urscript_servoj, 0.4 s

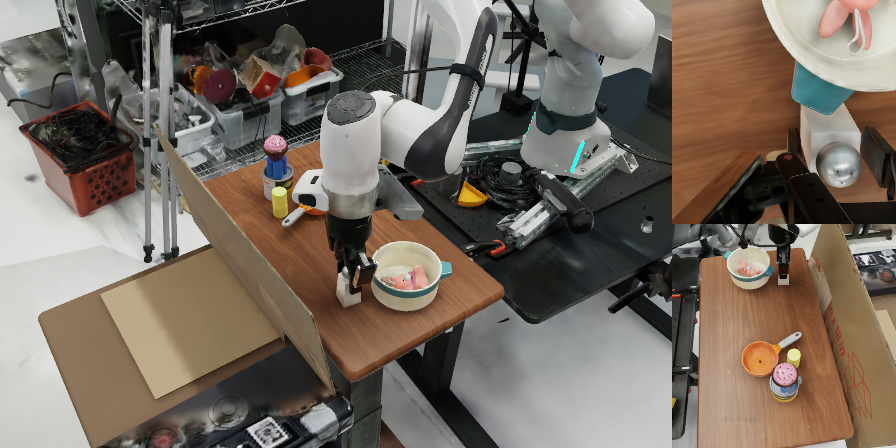R joints 1 34 13 -107 -10 139 24, 619 147 50, -1 1 -100, 7 100 1, 44. Camera 1020 811 854, -37 -66 -66, -88 48 1
servoj([0.0174, 0.5994, 0.2245, -1.8645, -0.1787, 2.4294, 0.4112])
rq_move(128)

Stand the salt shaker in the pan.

servoj([0.0280, 0.5975, 0.2146, -1.8713, -0.1901, 2.4437, 0.4304])
rq_move(255)
